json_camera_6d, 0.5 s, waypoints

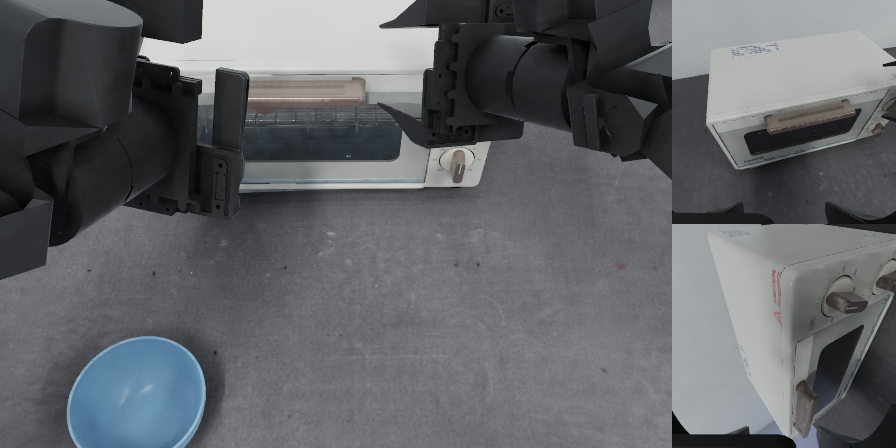R 46 -134 537, -38 -30 87, -1 95 32, 62. L -115 -48 506, 22 -38 90, 97 20 -15, 74. Camera 594, 0 -59 -81
{"right": {"position": [0.046, -0.134, 0.537], "rotation": [0.925, -0.118, 0.361, -0.006, 0.946, 0.324], "gripper": 0.062}, "left": {"position": [-0.115, -0.048, 0.506], "rotation": [0.127, -0.902, -0.412, 0.967, 0.204, -0.149], "gripper": 0.074}}

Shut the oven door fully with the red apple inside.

{"right": {"position": [0.009, -0.098, 0.558], "rotation": [0.966, -0.188, 0.181, 0.005, 0.706, 0.708], "gripper": 0.060}, "left": {"position": [-0.115, -0.048, 0.506], "rotation": [0.128, -0.902, -0.411, 0.967, 0.206, -0.150], "gripper": 0.074}}
